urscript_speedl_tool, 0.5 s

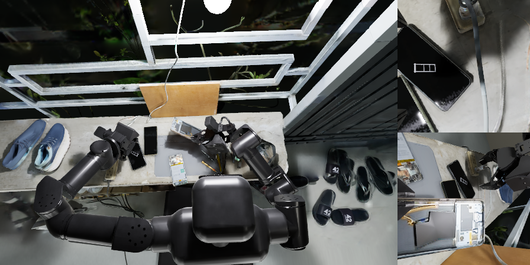R -27 1090 330, -86 51 2, 16 22 96, 3. L -357 1134 279, 0 100 0, 44 0 90, 95. Camera 1216, 0 95 32, 100 0 0

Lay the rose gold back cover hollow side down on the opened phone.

speedl(in_tool([0.040, -0.093, -0.011, 0.09, 0.61, 0.31]), a=5) # right
rq_move(255) # right
speedl(in_tool([0.000, 0.000, 0.000, 0.00, 0.00, 0.00]), a=5) # left
rq_move(20) # left
